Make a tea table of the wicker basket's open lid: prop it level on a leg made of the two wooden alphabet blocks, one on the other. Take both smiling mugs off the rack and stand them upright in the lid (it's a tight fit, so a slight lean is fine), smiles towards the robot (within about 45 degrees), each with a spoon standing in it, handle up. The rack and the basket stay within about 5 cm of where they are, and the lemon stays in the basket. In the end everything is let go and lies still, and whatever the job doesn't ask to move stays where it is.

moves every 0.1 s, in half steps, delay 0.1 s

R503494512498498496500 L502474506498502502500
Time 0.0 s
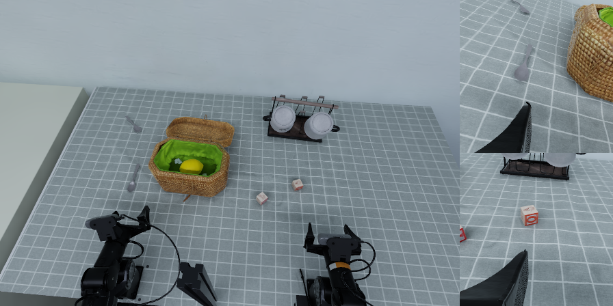C557 R573696314511537592599492492100 L421697327504541591596475507100

R504488522495496490500 L505450514496504502500
R498478546495490482489 L511406535492508505489
R494468567498482478489 L517376555491512507489
R471472585500472476488 L523368580491514509487
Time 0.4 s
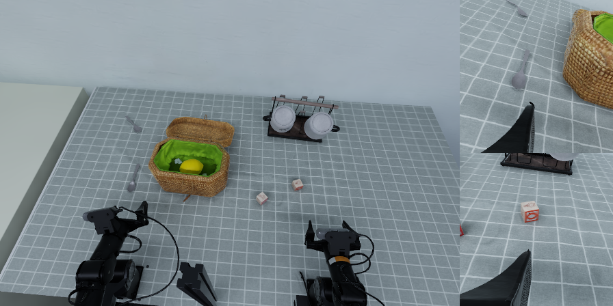C557 R573697318510542590599488495092 L422689330505545589597476506092

R452482594500462478492 L528376594491516511492
R425502593497452486490 L533398610489516511489
R409518588495448492493 L536412621489514511492
R391538569492444505490 L541432631489512509490
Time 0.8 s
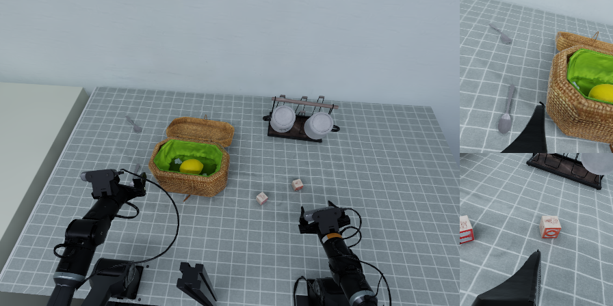C557 R565697332496546589596477516078 L426669346510550586598482499077

R380550554491442513493 L546446637489512507493
R374560531486444521491 L552468640489512507490
R375564516484446527494 L556482642489512509493
R396554503484458527494 L562502641491512509491
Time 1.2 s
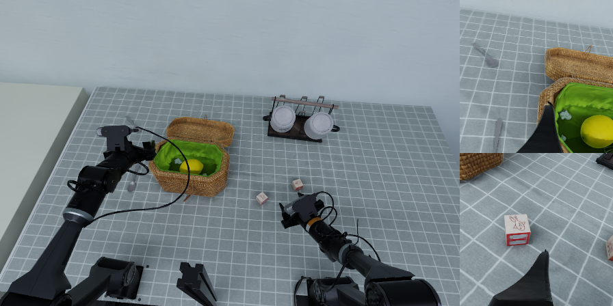C557 R547708340467554578587486547066 L434661370513558581599486494064

R415538497488466525500 L566510637493512509493
R450520498493480515500 L569526633493512509491
R474506502497490508500 L571538631493512507493
R488500503500496504500 L575554624493510507491
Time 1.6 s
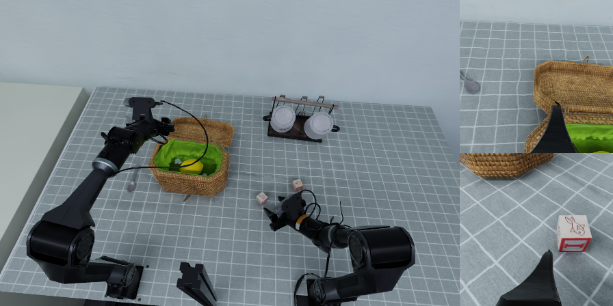C557 R535715340449554566579499561062 L444665393515563576599491487052

R492498503 L576564616493510509494
R494498502 L577574608493512509492
R494498502 L577582600493512509494
R494500502 L576592590495510508492
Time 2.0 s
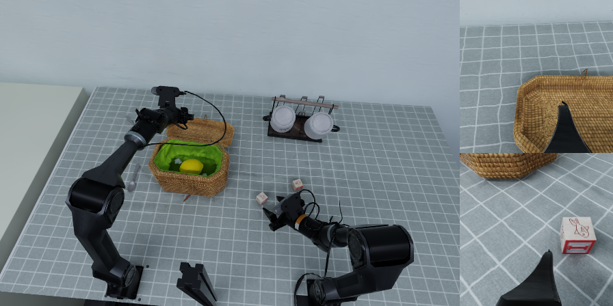C557 R534715340448554566578500562062 L456678413517568572598495482041

R496500502 L577600582495512508494
R496498502 L565586563497510506494
R496498502 L554568548496508504500
R496498502 L532532525
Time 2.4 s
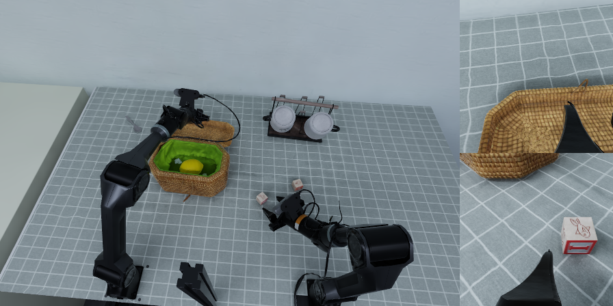C557 R534715339447554566578500562062 L467696425517572567597498477033

R496498502 L517504513
R496498502 L508490505
L506488503
L506490501
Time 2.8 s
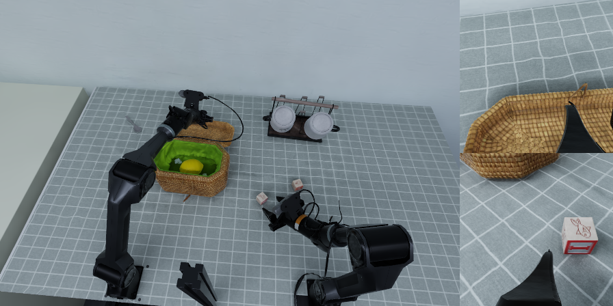C557 R534715339447554566578500563062 L469699427518572567597499476032

L506492501
L506492501
L506492501
L506492501
L506492501
L506492501
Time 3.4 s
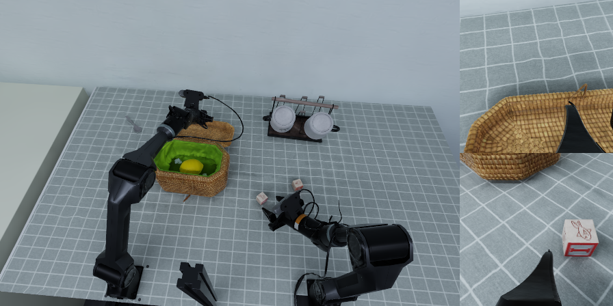C557 R534714340447553566578500563062 L469699428518572567597499476032

L504494502
hold
hold
hold
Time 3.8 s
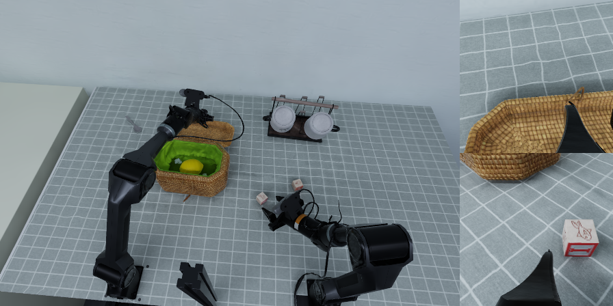C557 R534715340447553566578500563062 L470698428518572567597499475032

hold
R491508513 L505512510
R482518526 L510524519
R477522536 L510534525
R475522538 L510538527
R475522538 L510536527
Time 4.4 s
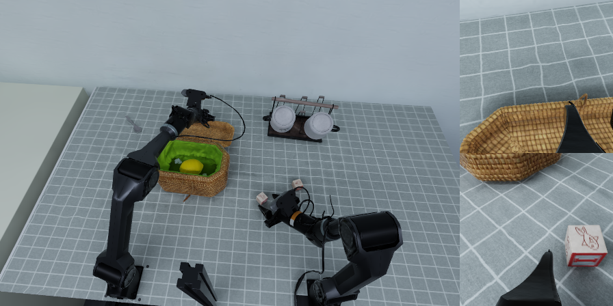C557 R530718344446554565578502563062 L471702431518572567597499475032

R475522538 L510532527
R484514525 L510532527
R493506513 L510532529
L507522517
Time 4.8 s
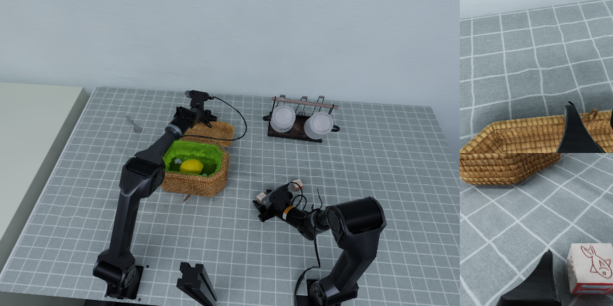C557 R527721349447554566578502562062 L473708436518572567597500475032

L505510508
hold
L502496502
hold
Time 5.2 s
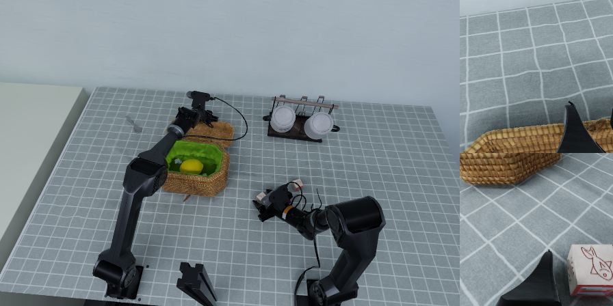C557 R527721349447554566578501563062 L474710438518572567597500475032

hold
hold
hold
R500500500502500500460 L500500498500498500468
R500500500502500500460 L500500498500498500468
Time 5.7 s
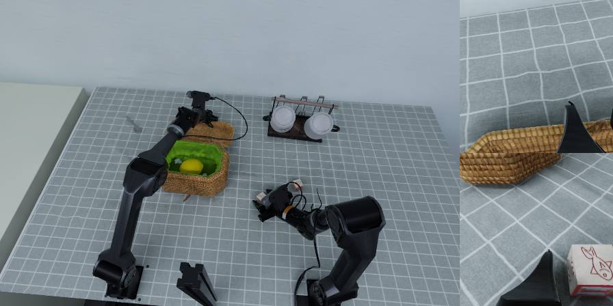C557 R527721349447553566578501563055 L474710438518572567597500475024

R500500498500500500460 L500500498500500500483
R500502498500500500468 L500500500500500500490
R500502496498500500469 L500500500500500500490
R500502496498500500469 L500500500500498500490
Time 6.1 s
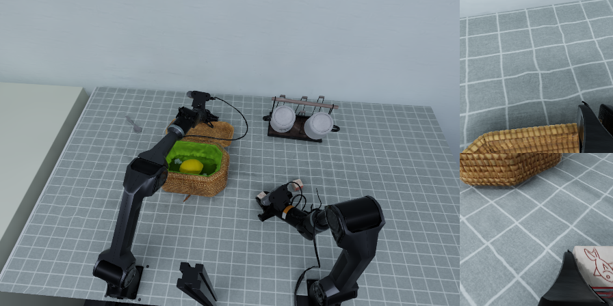C557 R527721350447553566578500563032 L474710438518572567597500475010

hold
hold
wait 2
R502480498 L500482506502500500490
R504458498 L501464510506500498490
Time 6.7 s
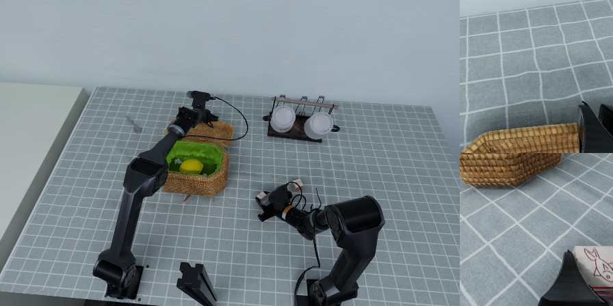C557 R527721350447553566578500563032 L474710438517572567597500476010

R536440497498508500490 L501430516514500497490
R570434498500518498490 L504400520522502494490
R604458497498528498490 L501376516526502494490
R624484492496534498490 L501358510526502494490
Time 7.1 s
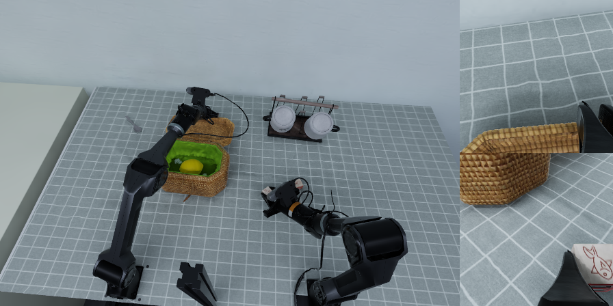C557 R533711350450552570581500558032 L474704439518569570597500476010

R631500487496536498490 L498352496524500494490
R632502489498538498490 L495356482518500497490
R608500491500532500490 L491364467514500497490
R584496493500524500490 L490374455510502497490
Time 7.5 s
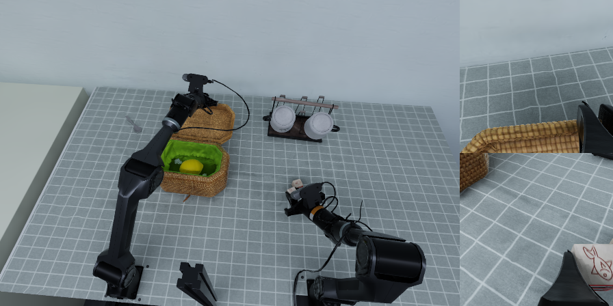C557 R555710349467554578592500539032 L474684439519562576597500476010

R546494496502514502490 L489384441510502497490
R518494497 L488394431512502497490
R504496498 L485408421514500497490
R502496498 L485418415516500497490
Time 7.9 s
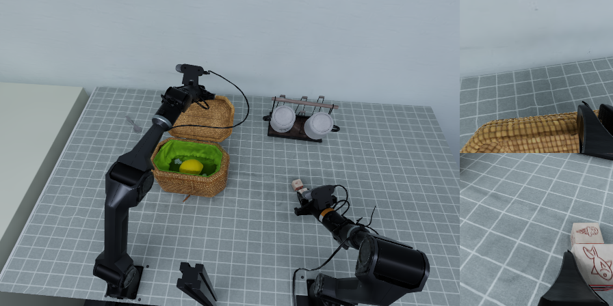C557 R563710348473554580595501531032 L473666429520558579597499475010

R500494498 L484434409516500497490
R502496498 L484442403518502497490
R502496498 L483458397518502497490
R502496500 L483470395516502497490
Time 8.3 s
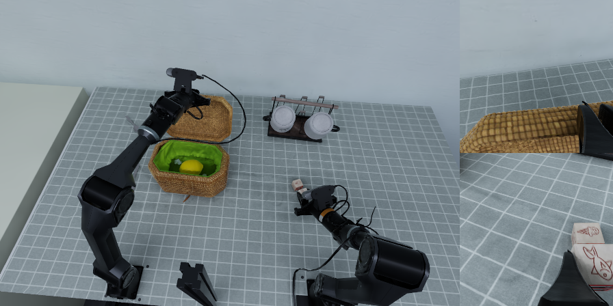C557 R562710348473554580595501531032 L470656414521552583597500476010

R502496500 L483486395516502497490
R502496500 L483498393516502495490
R502496500 L487506411512502495490
R502496500 L490510431510502495490
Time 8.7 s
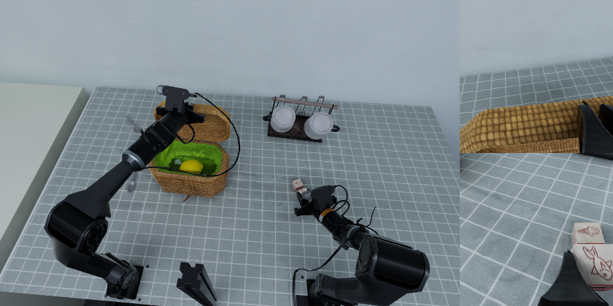C557 R562710348473554580595501531032 L467653396521545587597500476010

R502496500 L495508460506500498490
R502496500 L498504480
L499502492
L500500494
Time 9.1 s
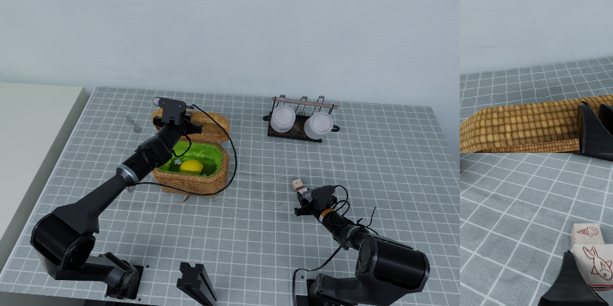C557 R562710348473553580595501531032 L466654390521541589597501476010

L499502492
L499502492
L500502494
L500502494
L500500494
L500500494
L500502494
L500502494
L500500494
R499500514 L500500494
R499500530500498498490 L500502494
R499500554 L500500494
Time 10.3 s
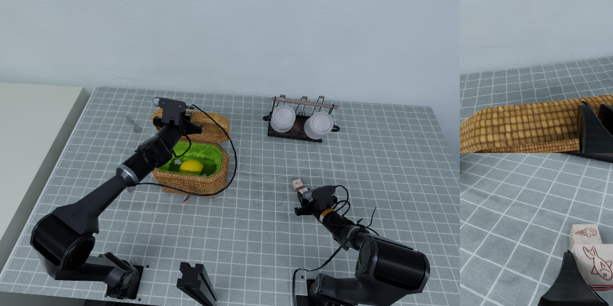C557 R563709349473553581595501531032 L466654390521541589597500476010

R498504572 L500502494
R500510568 L500502494
R501516558 L500500494
R501522536 L500500494
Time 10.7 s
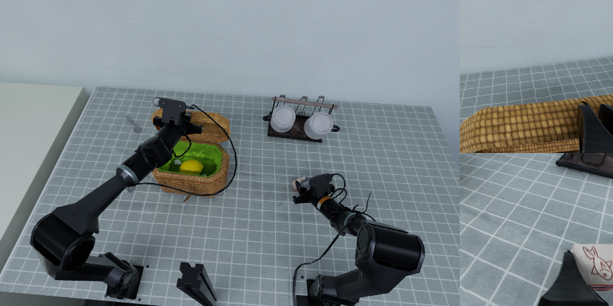C557 R562708359473551581595500532032 L466654390521541589597500476010

R500526522 L500502494
R499526510 L500502494
R499524508 L500500494
R497516506 L500500494
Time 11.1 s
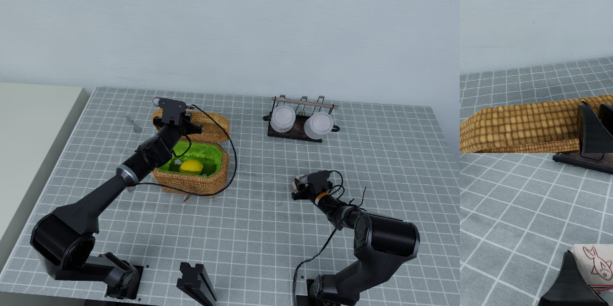C557 R563711362474553581595500531032 L466654390521541589597500476010

R496512504 L500502494
R498514502498500498524 L500502494
R498514500496500500524 L500502494
R496512500496500500520 L500500494
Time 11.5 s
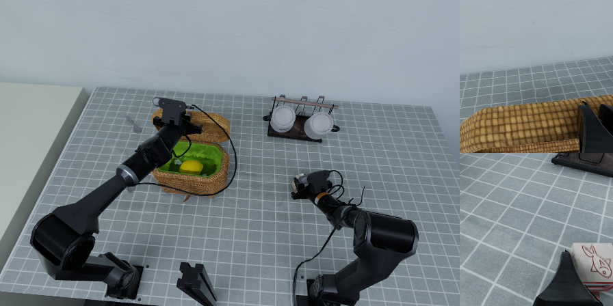C557 R563712363474552582595500530044 L466654390521541589597500476010

R496510500 L500500494
R496510498 L500500496
R496510498 L500500496
R496510498 L500500496
R496522498502498502507 L500500496
R496532496508496505507 L500500496
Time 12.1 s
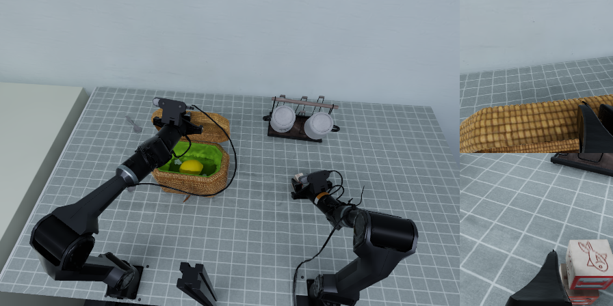C557 R563712363474551582595500530057 L466654390521541589597500476010

R498540494512498505511
R500540494516500505508
R502526498510500501500
R502514500
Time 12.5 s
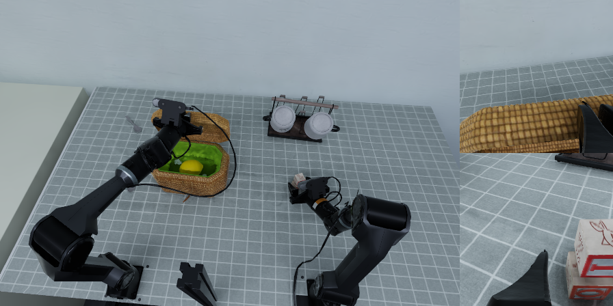C557 R562718363472545585595500531069 L466654389522541588597500476010

R500508500
R498510498
R498510498
R498510498
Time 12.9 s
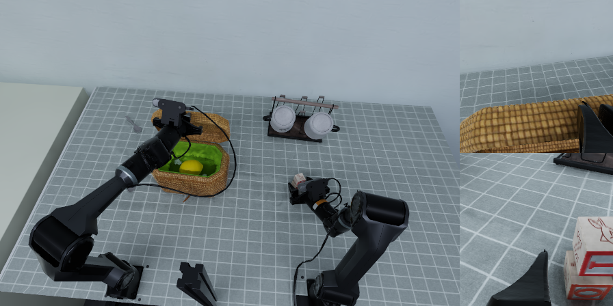C557 R562718363472543586595499531069 L466654389522541588597500476010

R498510498
R498510498
R498506498
hold
hold
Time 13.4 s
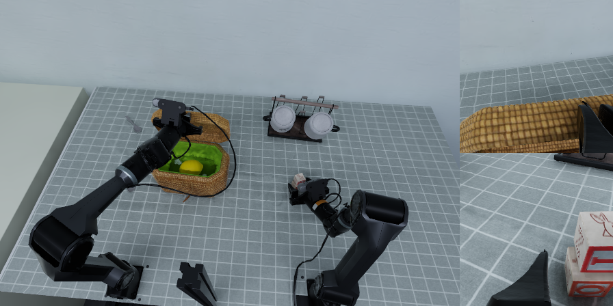C557 R562719363472544585595500531069 L466654389522541588597500476010

hold
R500502500500500500460
R500502500500500500460
R500500500500500500460
R500500500500500500465
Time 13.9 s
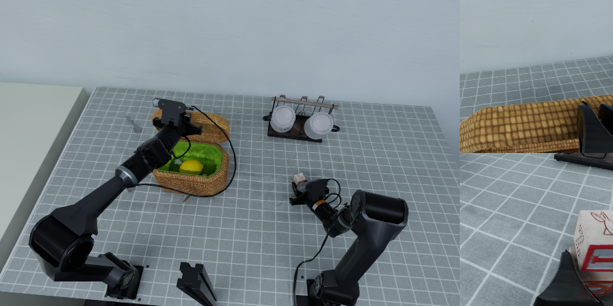C557 R562719363472544585595500531033 L466654389522541588597500476010

R500500500500500500469
R500500500500500500469
R500500500500500500469
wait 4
R497484510501498494490
R494468523503496488490
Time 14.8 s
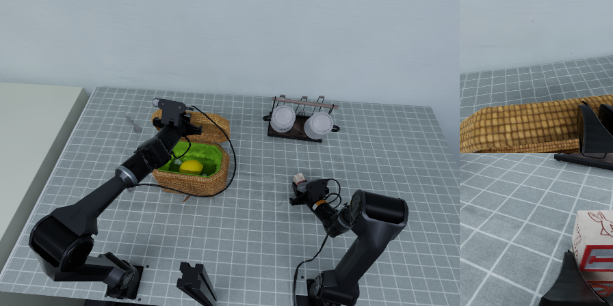C557 R562719363472544585595500531032 L466654389522541588597500476010

R486470545504496480490
R477478564504496476490
R470488573504496474490
R468492575502498474490
